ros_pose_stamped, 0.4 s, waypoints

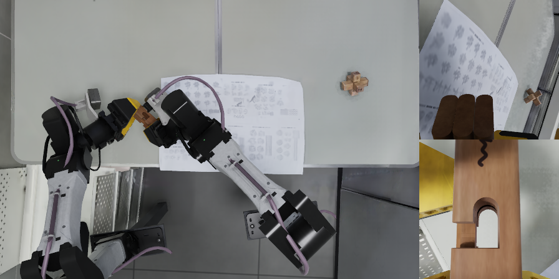R 309 87 107, 19 69 -70, 55 -67 -51, 28. L 352 133 125, 45 -75 -49, 28 -40 87, 72. Camera 217 -45 990, 4 -1 -100, -15 -99 0
right_pose: {position: {x: 0.3090, y: 0.0870, z: 0.1072}, orientation: {x: -0.892, y: -0.233, z: -0.196, w: 0.334}}
right_gripper: {position: 0.0280}
left_pose: {position: {x: 0.3521, y: 0.1328, z: 0.1248}, orientation: {x: 0.827, y: 0.244, z: 0.128, w: 0.490}}
left_gripper: {position: 0.0716}

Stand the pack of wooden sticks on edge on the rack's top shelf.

right_pose: {position: {x: 0.3080, y: 0.0862, z: 0.1051}, orientation: {x: -0.894, y: -0.231, z: -0.195, w: 0.332}}
right_gripper: {position: 0.0175}
left_pose: {position: {x: 0.3452, y: 0.1258, z: 0.1109}, orientation: {x: 0.829, y: 0.259, z: 0.109, w: 0.484}}
left_gripper: {position: 0.0724}
